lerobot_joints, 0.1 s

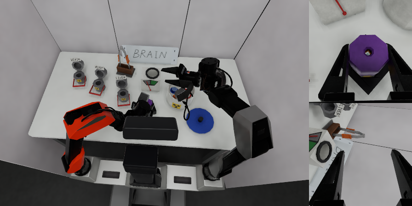R joints 23 94 -71 2 42 -106, 330 -75 309, 33 89 -32, 10 31 95, 62. L joints -55 115 -47 -32 28 -19, 310 11 77, 79 -36 -50, -41 -91 1, 48. Camera -125 -22 899, 48 0 -88, 3 -100 2
{"right_j1.pos": 22.6, "right_j2.pos": 93.6, "right_j3.pos": -71.4, "right_j4.pos": 2.1, "right_j5.pos": 42.2, "right_j6.pos": -106.4, "right_grip.pos": 60, "left_j1.pos": -54.6, "left_j2.pos": 114.9, "left_j3.pos": -46.9, "left_j4.pos": -31.6, "left_j5.pos": 27.9, "left_j6.pos": -19.1, "left_grip.pos": 47}

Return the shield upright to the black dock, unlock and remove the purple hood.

{"right_j1.pos": 22.6, "right_j2.pos": 93.6, "right_j3.pos": -71.4, "right_j4.pos": 2.1, "right_j5.pos": 42.2, "right_j6.pos": -106.4, "right_grip.pos": 61, "left_j1.pos": -58.5, "left_j2.pos": 118.0, "left_j3.pos": -54.8, "left_j4.pos": -20.4, "left_j5.pos": 39.3, "left_j6.pos": -29.8, "left_grip.pos": 4}
